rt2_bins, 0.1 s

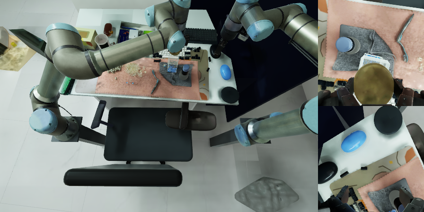R 409 -320 244, 0 1 -100, -86 51 0, 87. L 441 -75 207, 0 0 -100, -7 100 0, 69. Camera -176 15 957, 33 0 -94, 1 -100 0

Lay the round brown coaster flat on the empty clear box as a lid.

0 128 128 128 128 128 128 0 128 129 127 128 128 128 171
